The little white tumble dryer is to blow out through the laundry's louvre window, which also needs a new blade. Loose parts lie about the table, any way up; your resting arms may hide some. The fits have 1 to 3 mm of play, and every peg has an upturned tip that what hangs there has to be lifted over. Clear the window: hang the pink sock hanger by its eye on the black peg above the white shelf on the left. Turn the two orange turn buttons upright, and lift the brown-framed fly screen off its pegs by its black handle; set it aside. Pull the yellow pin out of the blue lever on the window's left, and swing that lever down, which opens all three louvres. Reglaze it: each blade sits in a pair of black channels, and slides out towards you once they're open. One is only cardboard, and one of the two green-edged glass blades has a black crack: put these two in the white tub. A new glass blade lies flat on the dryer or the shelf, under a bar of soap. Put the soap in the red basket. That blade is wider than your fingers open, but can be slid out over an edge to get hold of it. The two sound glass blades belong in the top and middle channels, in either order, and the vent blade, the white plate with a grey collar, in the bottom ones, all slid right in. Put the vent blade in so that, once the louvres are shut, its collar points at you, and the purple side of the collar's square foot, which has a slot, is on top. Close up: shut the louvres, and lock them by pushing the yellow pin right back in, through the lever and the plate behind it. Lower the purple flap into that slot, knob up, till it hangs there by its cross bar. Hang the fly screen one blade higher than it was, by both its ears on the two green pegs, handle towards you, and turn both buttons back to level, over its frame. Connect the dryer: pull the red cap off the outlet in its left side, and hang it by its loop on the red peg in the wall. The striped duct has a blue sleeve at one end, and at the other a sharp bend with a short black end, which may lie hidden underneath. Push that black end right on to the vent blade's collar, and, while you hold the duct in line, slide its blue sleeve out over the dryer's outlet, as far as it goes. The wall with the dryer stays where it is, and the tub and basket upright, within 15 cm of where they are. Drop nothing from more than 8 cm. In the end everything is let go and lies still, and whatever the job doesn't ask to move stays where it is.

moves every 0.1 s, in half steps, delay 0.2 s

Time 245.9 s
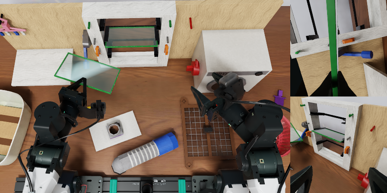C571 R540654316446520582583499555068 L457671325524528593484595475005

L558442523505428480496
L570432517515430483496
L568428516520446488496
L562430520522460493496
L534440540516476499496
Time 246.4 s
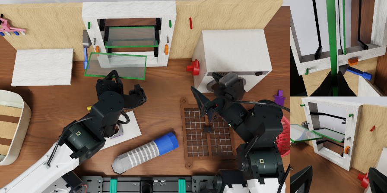C571 R540654316446520582583499555068 L481664328505533594499594467005

L522452558511492505496
L502472557507496508496
L494488551504496511496
L492500534502496510496
L493500523501496507496
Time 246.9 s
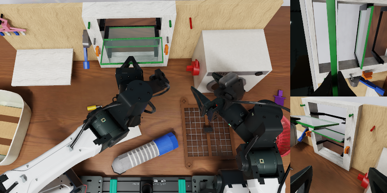C571 R540654316446520582583499555068 L491655335500525597504597475005

L492494516502496505496
L490494515502494505496
L490494515502494505496
L490494515502494505496
L489494512502494505496
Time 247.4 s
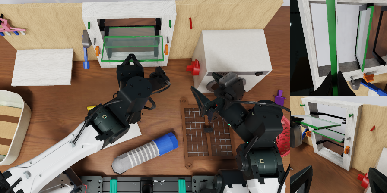C571 R540654316446520582583499555068 L492656337500526597502597474005

L492494507
L494496504
L495496502
L496500503
hold
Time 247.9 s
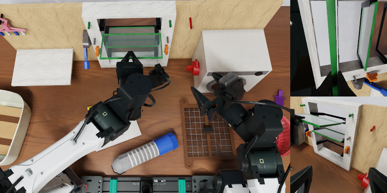C571 R540654316446520582583499555068 L491655338498525597501597475005

hold
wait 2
L499500506
L499502511
L497504519
L500506522500504500496
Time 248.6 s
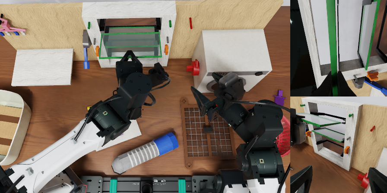C571 R540654316446520582583499555068 L490655339497525597501597475005

L503506521498506499496
L506508519498508499496
L511506510498508499496
L512504504498508499496
L513502500498508499496
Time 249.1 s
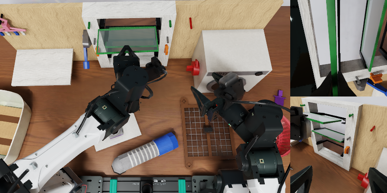C571 R540654316446520582583499555068 L488656343495524597502597476005

L512502499498508499496
L511502501498506499496
L509502500498506499496
L507502499
L504502500
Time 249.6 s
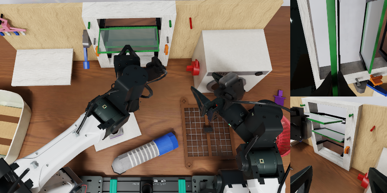C571 R540654316446520582583499555068 L489656344497524597501597476005

hold
hold
hold
hold
L500504500
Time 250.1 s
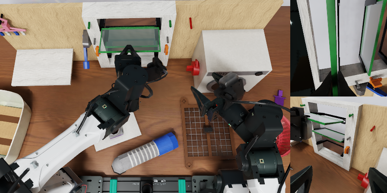C571 R540654316446520582583499555068 L490656344499525597501597475005

L500508500
L500510504
L498512508
L499512515
L498512517
L502510519
L502508519
L502506514
L501506507
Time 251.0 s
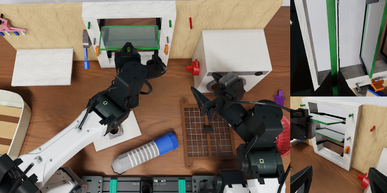C571 R540654316446520582583499555068 L489657347498525597501597475005

L501504503
L502504501
L502504501
L502504501
L500504500
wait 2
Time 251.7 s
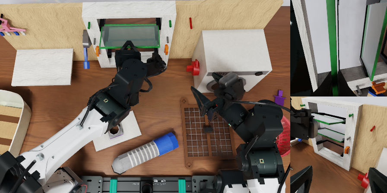C571 R540654316446520582583499555068 L489658348499525597501597475005

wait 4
L500506513
L498510526
L498514544
L499516555499500502496
L498516557
L498514553
